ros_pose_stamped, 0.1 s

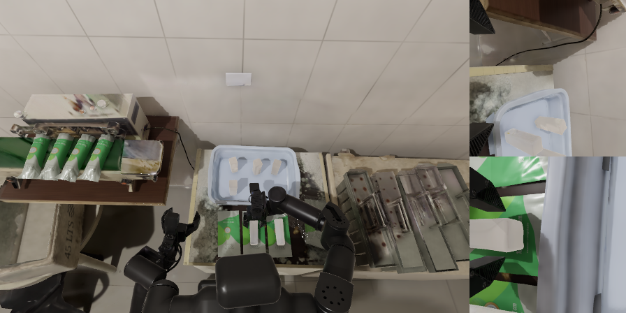R 346 -76 29, -22 0 -98, 1 -100 0, 59. L 375 235 233, 81 -11 -57, -15 -99 -3, 103. Camera 63 18 1340, 46 0 -89, -1 -100 0
right_pose: {position: {x: 0.3458, y: -0.0759, z: 0.0294}, orientation: {x: -0.994, y: -0.003, z: 0.109, w: 0.001}}
right_gripper: {position: 0.0586}
left_pose: {position: {x: 0.3753, y: 0.2348, z: 0.2327}, orientation: {x: 0.883, y: -0.077, z: 0.462, w: 0.021}}
left_gripper: {position: 0.1030}

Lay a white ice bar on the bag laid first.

right_pose: {position: {x: 0.3481, y: -0.0745, z: 0.0720}, orientation: {x: -0.999, y: -0.017, z: 0.042, w: 0.013}}
right_gripper: {position: 0.0595}
